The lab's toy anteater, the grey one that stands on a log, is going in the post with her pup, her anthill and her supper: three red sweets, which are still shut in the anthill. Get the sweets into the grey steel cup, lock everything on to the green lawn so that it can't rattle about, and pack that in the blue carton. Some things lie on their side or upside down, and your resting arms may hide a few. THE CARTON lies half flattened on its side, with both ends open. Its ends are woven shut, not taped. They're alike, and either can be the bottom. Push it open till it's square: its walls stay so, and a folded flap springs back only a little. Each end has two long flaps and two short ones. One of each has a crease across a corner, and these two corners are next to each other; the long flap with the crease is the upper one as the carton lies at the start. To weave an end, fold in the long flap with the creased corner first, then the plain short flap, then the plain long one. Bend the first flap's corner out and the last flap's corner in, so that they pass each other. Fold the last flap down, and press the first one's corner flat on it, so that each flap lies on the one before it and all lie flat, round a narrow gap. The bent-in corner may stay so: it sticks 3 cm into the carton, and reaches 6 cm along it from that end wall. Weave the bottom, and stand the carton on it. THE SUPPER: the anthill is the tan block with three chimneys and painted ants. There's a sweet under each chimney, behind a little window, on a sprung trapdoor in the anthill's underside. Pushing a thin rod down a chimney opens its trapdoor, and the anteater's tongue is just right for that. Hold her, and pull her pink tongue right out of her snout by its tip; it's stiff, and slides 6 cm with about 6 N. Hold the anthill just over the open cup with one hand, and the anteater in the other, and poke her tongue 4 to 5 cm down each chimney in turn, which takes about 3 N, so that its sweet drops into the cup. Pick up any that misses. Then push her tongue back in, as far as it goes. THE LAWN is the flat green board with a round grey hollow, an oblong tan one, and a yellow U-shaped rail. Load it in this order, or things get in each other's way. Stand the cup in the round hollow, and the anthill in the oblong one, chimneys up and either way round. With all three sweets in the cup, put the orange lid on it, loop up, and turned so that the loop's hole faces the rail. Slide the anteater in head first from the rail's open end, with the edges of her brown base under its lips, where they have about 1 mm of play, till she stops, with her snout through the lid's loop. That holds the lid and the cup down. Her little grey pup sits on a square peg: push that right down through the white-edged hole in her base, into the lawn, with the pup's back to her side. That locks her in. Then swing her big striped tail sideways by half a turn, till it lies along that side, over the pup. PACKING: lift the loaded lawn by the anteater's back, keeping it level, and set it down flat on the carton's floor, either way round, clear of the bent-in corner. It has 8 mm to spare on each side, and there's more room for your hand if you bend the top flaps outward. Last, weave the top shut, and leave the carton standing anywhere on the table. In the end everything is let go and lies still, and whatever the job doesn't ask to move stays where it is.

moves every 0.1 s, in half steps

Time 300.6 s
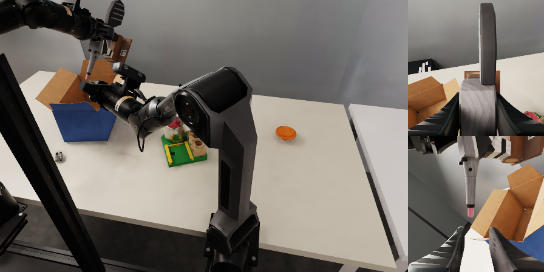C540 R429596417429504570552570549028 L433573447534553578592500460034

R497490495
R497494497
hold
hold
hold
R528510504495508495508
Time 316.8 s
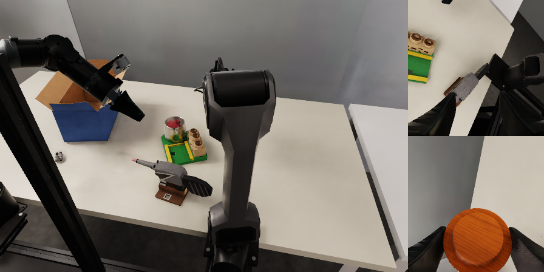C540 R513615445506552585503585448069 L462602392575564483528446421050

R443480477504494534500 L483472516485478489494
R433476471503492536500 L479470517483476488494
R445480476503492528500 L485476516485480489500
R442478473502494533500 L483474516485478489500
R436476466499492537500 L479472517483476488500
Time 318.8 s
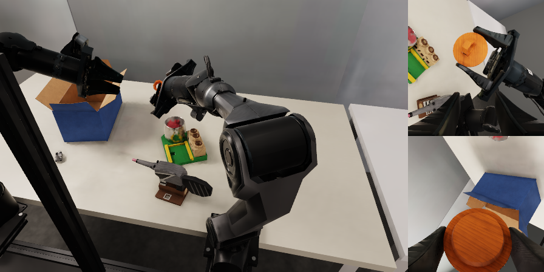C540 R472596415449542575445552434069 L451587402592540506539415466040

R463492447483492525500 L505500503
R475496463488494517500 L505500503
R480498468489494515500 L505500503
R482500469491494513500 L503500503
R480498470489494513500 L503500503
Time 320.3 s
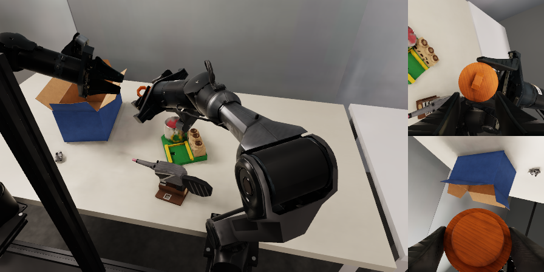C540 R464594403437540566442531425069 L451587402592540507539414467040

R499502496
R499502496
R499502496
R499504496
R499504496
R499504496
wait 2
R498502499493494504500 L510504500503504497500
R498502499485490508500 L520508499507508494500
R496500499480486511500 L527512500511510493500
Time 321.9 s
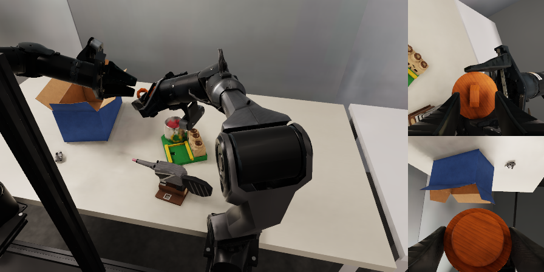C540 R464594401426545550449510415069 L459589403594533501530414458040

R497496505 L520514497
R499498506 L514508497
R500496508 L512506499
R500496508 L512504499
R499496506 L516504500
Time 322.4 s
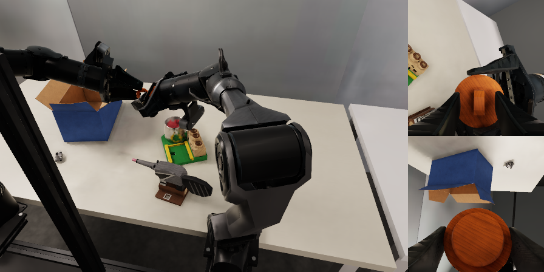C540 R464594401425544549449509414069 L463592403594534501531414459040

R499498506 L516502500
R499498506 L512500499
R499498506 L506500499
R499498506
R499498506
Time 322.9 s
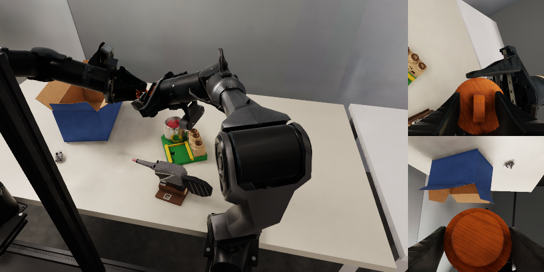C540 R464594401425544549449509414069 L464592403594534501531414459040

R499498506
R499498506
R499498504
hold
hold
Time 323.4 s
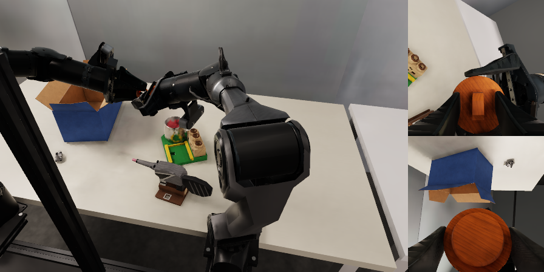C540 R463594401425544549449508414069 L464592403594534501531415458040

hold
L500498498500500498492
L500498498500500498492
L500500498500500500485
L500502498500500500485
L498502499500500500485
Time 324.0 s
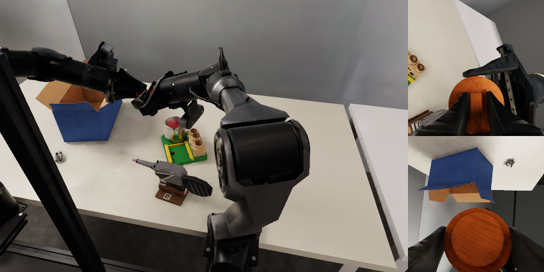C540 R463594402425544549449508414069 L465592403594533501530415457017

L498502500500500500488
L498502500500500500490
L499502496500500500492
L499502496498500500495
L500502498498500500495
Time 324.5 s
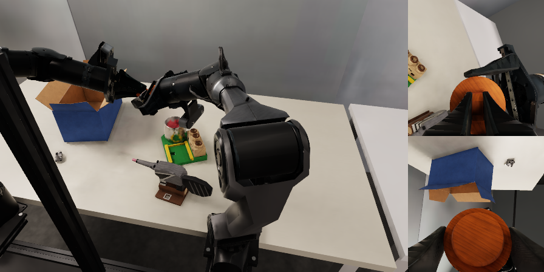C540 R463594402425544549449508414069 L465592403594533502530415457011

hold
hold
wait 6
R500500500500500500525
R500502500500500500525
R500502500500500500515
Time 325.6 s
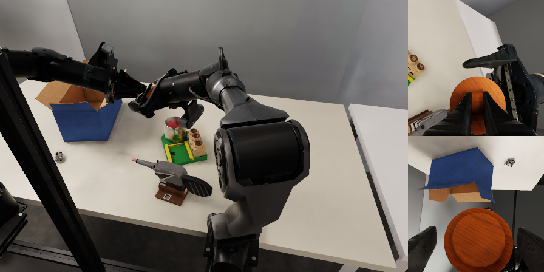C540 R463594402425544549449508414093 L465592403594533502530414458011

hold
hold
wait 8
R523486484 L487492507
R546474470 L477486514
R552468461 L472482513502502501490
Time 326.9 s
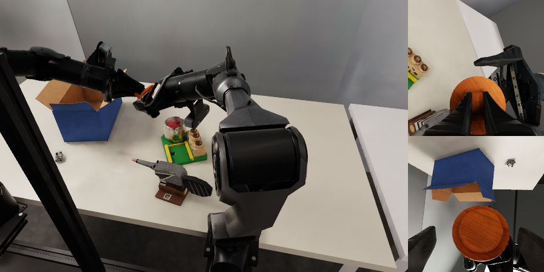C540 R468592400425544550448508415094 L462592405594534502531415458011

R540482462509490487500 L479488515508506506490
R528496471519482477500 L487494522513510509490
R516508482527476469496 L496508528518514514490
R509514487532474463500 L504524532519516520490
R504516491532474463495 L510534533522518524490
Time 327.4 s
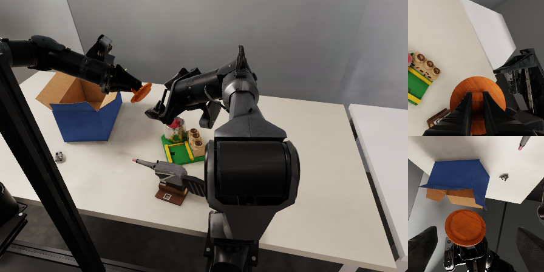C540 R473594396426550546461525411090 L461593410591542499535423447011

R502516491532472463500 L512536532524518525490
R502518493532472463500 L514538532524516525490
R503518495532470463500 L514538532524516525490
R503520497531470466495 L514538534524516525490
R504520499531470466495 L516538531524518525490
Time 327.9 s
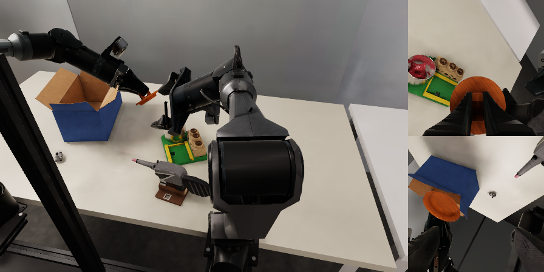C540 R473599393429558540489548413085 L463601417582557498541440432011

R506520499531470466495 L515538529524518525490
R506522499531470466500 L517538529524518525490
R506522499531468466500 L516538531524518525490
R506524499529468466500 L516538531526518525490
R508524498527466467495 L516538531526518525490
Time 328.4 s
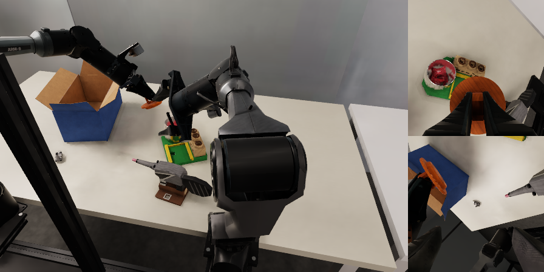C540 R473604392433565536520562424080 L465609424570571499540460418011

R508524498527466467495 L516538531524518525490
R508522498527466469495 L516536533524518523490
R508520498527464469500 L514536534524516523490
R508520498527464469500 L514536534526516525490
R507522496527462469500 L516536533526516525490
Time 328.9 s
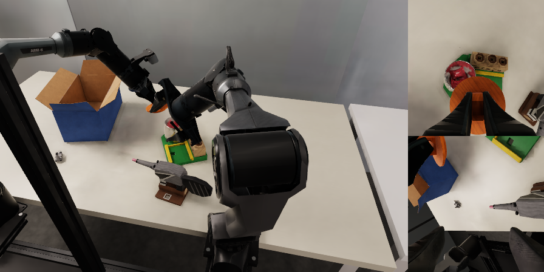C540 R474609390438572531550566444074 L468617431557582504534481408011

R507520496528462471495 L516538533524516523490
R508520498526462471495 L516540531522514522490
R509522496526462471495 L515542527519512518490
R509522496524460472500 L516544525518510516490
R511522495524460472500 L519544518513506509490
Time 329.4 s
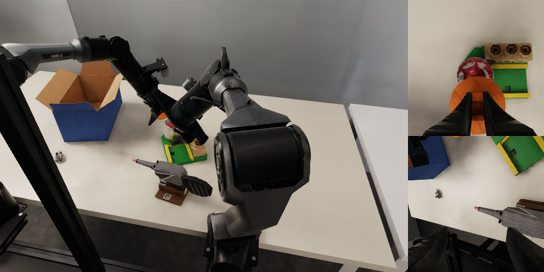C540 R475613388443578526573562472067 L470627435545589509526497404011

R511522495524460472500 L522542515509502502490
R511520493522458472495 L517524512506500499490
R511520493522458472495 L513512509
R511522493520456473495 L510504506
R510520491521456475500 L508500506
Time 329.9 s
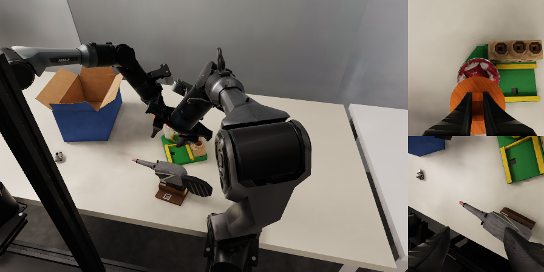C540 R477617387450584522586551503061 L471632436544589510525499403011

R510520491519456475500 L508500506
R510520489519454475500 L508498506
R512520489517454475500 L508498506
R513520487517454475500 L507498504
R513520487515454476500 L507500504
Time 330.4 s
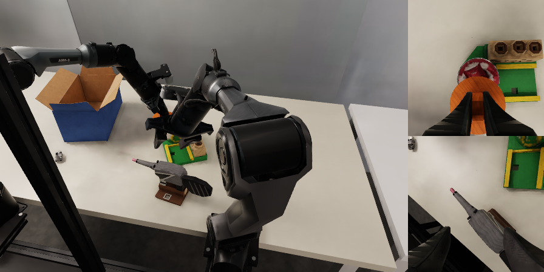C540 R479620385457588519587535536060 L471632436544589510525499403012

R513520487515452476500 L508498506
R513518487513452476500 L508498506
R513518487513452476500 L507498504
R516518488513452476500 L507498504
R516516488513452478500 L507500504
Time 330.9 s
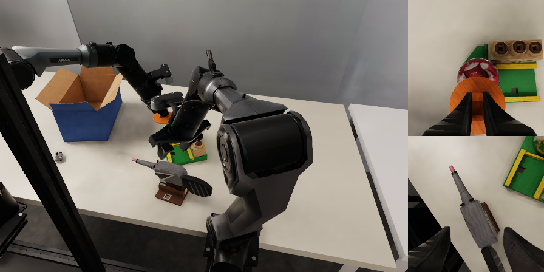C540 R480623383464592514576520562060 L471632436544589510525499403012

R516516488511450479500 L507500504
R516516488511450479500 L507498504
R518516488509450477500 L507500504
R518516488509452477500 L507500504
R512518491506462484500 L507498504
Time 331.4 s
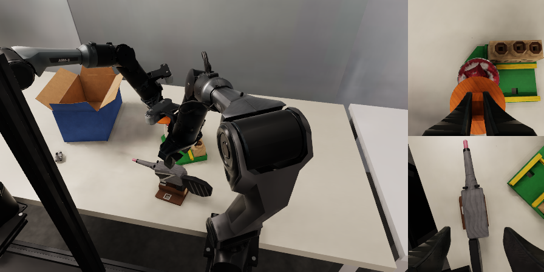C540 R483627380473596510550505586060 L471632436544589510525499403012

R507518496505474488500 L507498504
R506520499502484491500 L507500504
R504520499502486493500 L507500504
R503518503505488495500 L507500504
R501516506507488494500 L507498504
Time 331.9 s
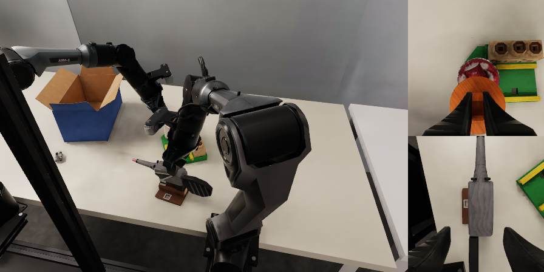C540 R484630379476597506540504592060 L471632436544589510525499403012

R502510508507492494500 L507498504
R502506508505496497500 L507500504
R502502508 L505500505
R502502508 L505500505
R502500508 L505498505
R502500508 L505498503
R502500508 L505500505
R502500508 L505500505
R502500508 L505498503
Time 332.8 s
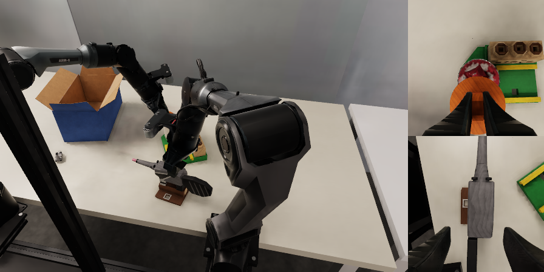C540 R484632379477597507538503593060 L472632436545589511525499403012

R502500508 L505498503
R501500504 L505498505
L505498505
L505498503
L505498505
R493518506 L515500505
R487532507502500501500 L524502507503498497490
